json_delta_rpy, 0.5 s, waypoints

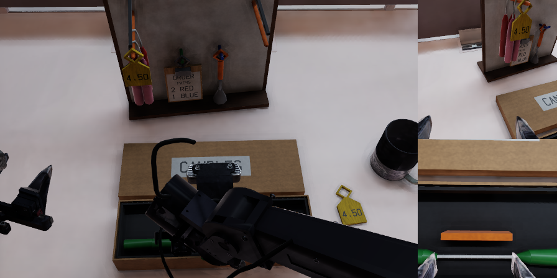R 276 2 86, 46 3 -89, 5 -100 -1, 61. L 310 265 217, 93 -24 -26, -25 -97 0, 64. Camera 4 -1 721, 58 2 -82, 2 -100 -1

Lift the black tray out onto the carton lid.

{"right": {"position": {"x": 21.2, "y": 2.5, "z": -39.5}, "rotation": {"roll": -0.2, "pitch": -0.6, "yaw": -0.9}, "grip": 0.95}, "left": {"position": {"x": 0.0, "y": -0.1, "z": -0.1}, "rotation": {"roll": 0.0, "pitch": 0.0, "yaw": 0.1}}}
